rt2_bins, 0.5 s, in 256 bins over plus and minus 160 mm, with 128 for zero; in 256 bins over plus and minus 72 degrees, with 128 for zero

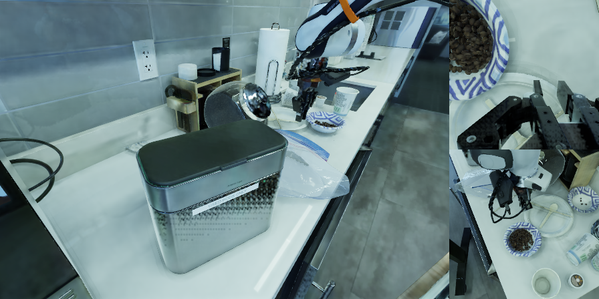R 604 -22 73, -2 0 -100, -28 96 1, 26. Camera 86 570 405, 74 -39 -55, -46 -89 2

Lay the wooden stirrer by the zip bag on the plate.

0 71 154 122 128 129 155 183
